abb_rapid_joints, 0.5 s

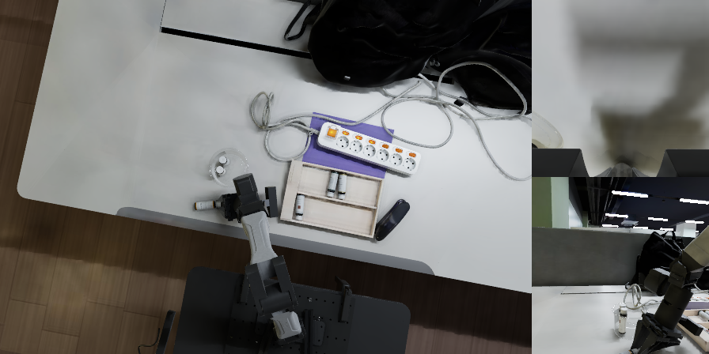R joints 27 120 68 -24 -21 103, 321 276 18, 4 41 -91, -95 -25 -16, 18. Camera 326 114 1508, 7 2 -100, 18 -98 -1
MoveAbsJ [27.1,120.2,68.2,-24.3,-20.6,102.9], vmax, fine, tool0;
g_MoveTo 18.0;

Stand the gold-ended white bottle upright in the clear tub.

MoveAbsJ [27.4,110.2,66.4,-24.0,-17.4,88.5], vmax, fine, tool0;
g_MoveTo 12.3;
